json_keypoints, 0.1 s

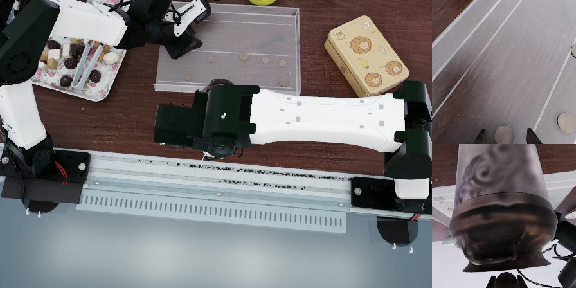R 134 10 174, 71 2 -70, 4 100 7, 17. L 352 94 26, 38 -58 -72, -83 -56 1, 34. Camera -166 5 817, 30 1 -95, 9 -100 2
{"right": {"points": [48.7, 6.7, 258.4, 133.3, -9.0, 172.8, 134.8, 28.1, 175.5]}, "left": {"points": [306.4, 163.4, 112.7, 329.5, 78.5, 26.7, 374.6, 108.9, 26.0]}}

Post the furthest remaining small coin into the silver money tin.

{"right": {"points": [48.7, 6.7, 258.4, 133.4, -7.7, 172.9, 134.7, 26.7, 175.4]}, "left": {"points": [306.3, 163.5, 112.6, 329.0, 78.3, 26.6, 374.9, 109.2, 25.9]}}
